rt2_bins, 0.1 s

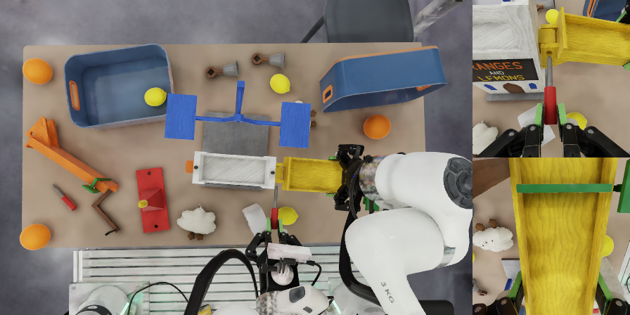R 437 -247 181, 1 21 -98, -100 8 1, 77. L 329 -104 211, 70 -5 -71, -8 -100 0, 16. Camera 460 -8 931, 3 -2 -100, -1 -100 2

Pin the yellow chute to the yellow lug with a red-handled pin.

0 128 129 128 129 128 128 141 130 128 128 128 128 128 255
